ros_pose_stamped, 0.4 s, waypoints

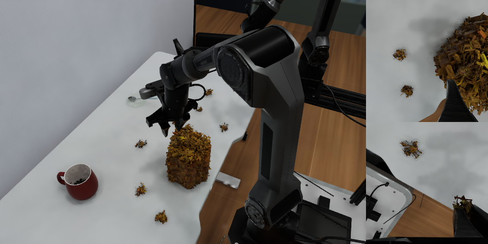R 213 -220 145, -2 -3 -100, 54 -84 2, 12. L 303 144 215, 11 -6 -99, -56 -83 -1, 35. Camera 39 618 780, 31 -64 -71, -90 -43 0
right_pose: {position: {x: 0.2125, y: -0.2204, z: 0.1451}, orientation: {x: 0.960, y: 0.279, z: -0.013, w: 0.012}}
right_gripper: {position: 0.0119}
left_pose: {position: {x: 0.3032, y: 0.1440, z: 0.2147}, orientation: {x: 0.955, y: -0.290, z: 0.063, w: 0.012}}
left_gripper: {position: 0.0352}

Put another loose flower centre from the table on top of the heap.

right_pose: {position: {x: 0.2268, y: -0.1648, z: 0.1661}, orientation: {x: 0.950, y: 0.313, z: 0.002, w: 0.003}}
right_gripper: {position: 0.0000}
left_pose: {position: {x: 0.3155, y: 0.1866, z: 0.2288}, orientation: {x: 0.951, y: -0.300, z: 0.068, w: 0.002}}
left_gripper: {position: 0.0350}
